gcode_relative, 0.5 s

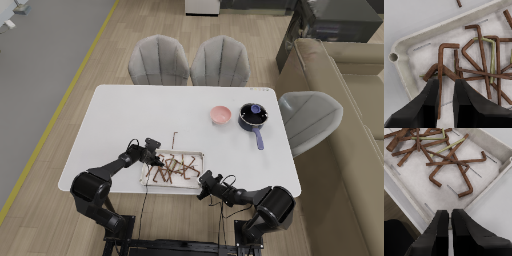R 203 -80 54, 48 50 -72, 72 -69 0, 2. L 301 168 75, 27 -13 -95, -44 -90 0, 15. Camera -140 -42 1045, 56 2 -83, 4 -100 0

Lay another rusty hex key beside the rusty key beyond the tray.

T1 G91 G1 X0.0 Y0.0 Z0.0 A0.0 B0.0 C0.0 S2.5
T2 G91 G1 X-18.7 Y10.3 Z-4.9 A0.2 B-1.5 C-1.8 S15.5
